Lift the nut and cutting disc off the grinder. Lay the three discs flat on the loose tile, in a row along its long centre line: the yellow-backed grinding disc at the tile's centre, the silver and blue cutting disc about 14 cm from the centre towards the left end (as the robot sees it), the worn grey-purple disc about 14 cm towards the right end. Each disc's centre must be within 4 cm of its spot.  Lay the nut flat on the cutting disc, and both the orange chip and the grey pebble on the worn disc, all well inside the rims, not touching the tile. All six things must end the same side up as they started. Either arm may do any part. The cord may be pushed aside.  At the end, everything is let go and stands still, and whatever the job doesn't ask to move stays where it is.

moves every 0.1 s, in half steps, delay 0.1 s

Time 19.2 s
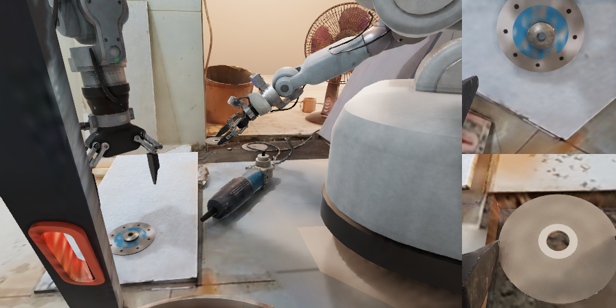C521 R484577482424564488484499599080e616488458 L455565362507600499571496571101e470414318

R496492500
R496494500
R496496500
R496496500
R498496500
R498496500
R496496500
R496496500
R498496500
R498496500
R496496500
R496496500
R498496500
R498496500
R496496500
R496496500
R496496500
R496496500
R496494500
R498496500
R498496500
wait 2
R491496490e498500500
R474492467496496502500e488502503
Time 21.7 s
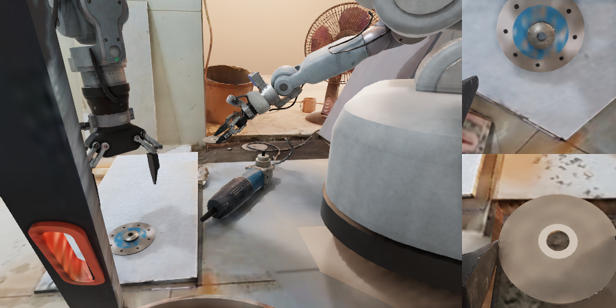C521 R483576481424563488484499599080e616488459 L455565362507600499571496571101e470414318

R448488433494492504500e474504507
R427484402492488506500e459506512
R417484370488484509500e449506513
R416482352488482507500e439504517
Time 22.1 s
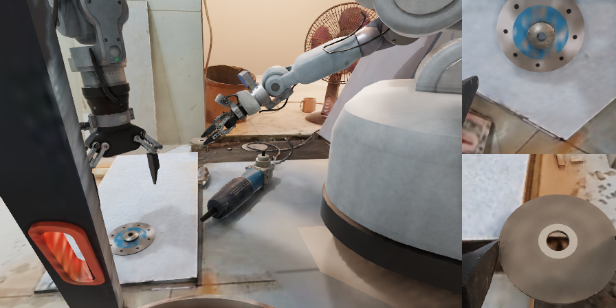C521 R472573466422559481478503598080e610489460 L455565362507600499571496571101e470414318

R419482340492480504500e433502520
R429484332494476504500e425500520
R445492335496476502500e421496522
R464502346500476498500e419492524
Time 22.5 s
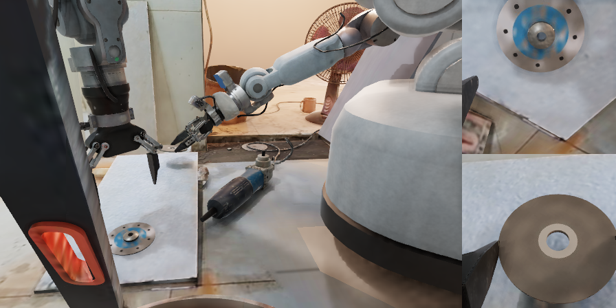C521 R456569434423555466465508593080e596489464 L455565362507600499571496571101e470414318

R478512361506476496500e419488524
R490522384512476495500e421484522
R501532412514478495500e425480520
R509538439516482495500e431478520
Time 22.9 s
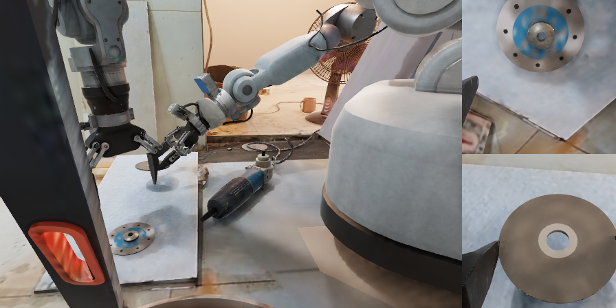C521 R452571407431558457451506587080e581486469 L455565362507600499571496571101e470414318

R510540463520484497500e439478519
R509538481520486497500e447478515
R506532494516490497500e457482510
R504526504514492499500e468486508
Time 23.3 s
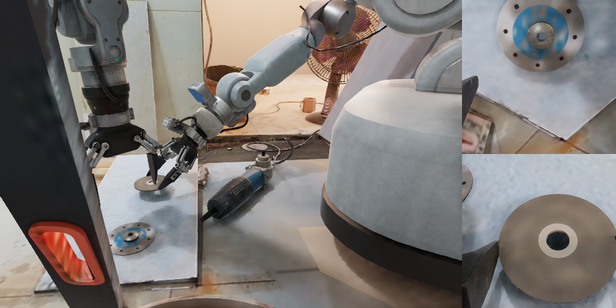C521 R453578400437565457443498582080e569482472 L455565362507600499571496571101e470414318

R502516506508496500500e480490505
R500506504e492496502
hold
hold
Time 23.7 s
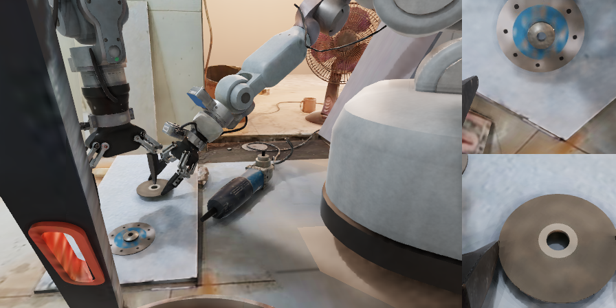C521 R454581401438567459441495580080e565481473 L455565362507600499571496571101e470414318

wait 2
R498502500
R498504500
R500506500
R500508500
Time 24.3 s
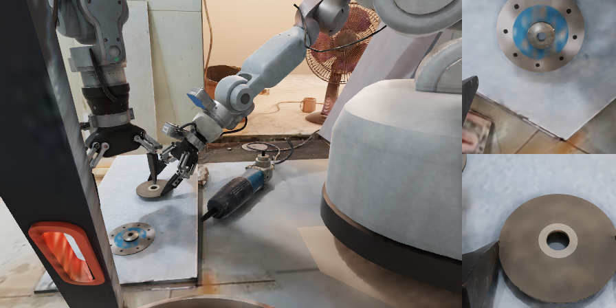C521 R454581401438567459441494581080e565481473 L455565362507600499571496571101e470414318

R500508498
R502508498
R504508500
R504508500
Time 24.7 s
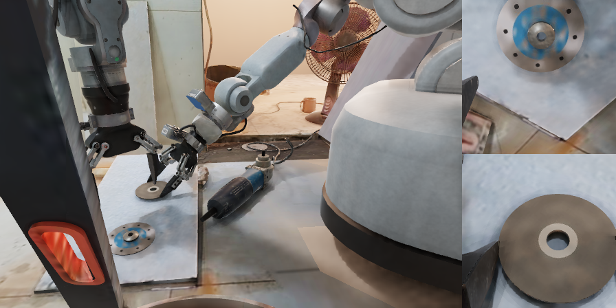C521 R453582401438567459441494581080e565481472 L455565362507600499571496571101e470414318

R504510498
R504510496
R504510498e490496501
R504510500e490496501
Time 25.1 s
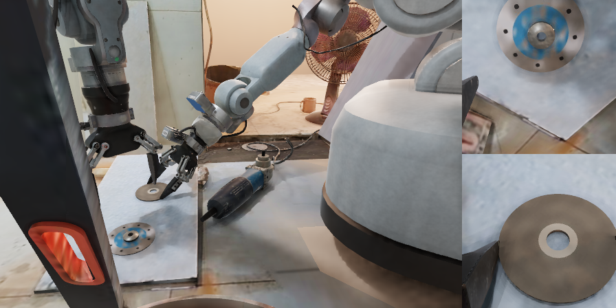C521 R453583400438566459441494581080e564481471 L455565362507600499571496571101e470414318

R500500500500500500500
R500500500
hold
hold
R502502500500500500523
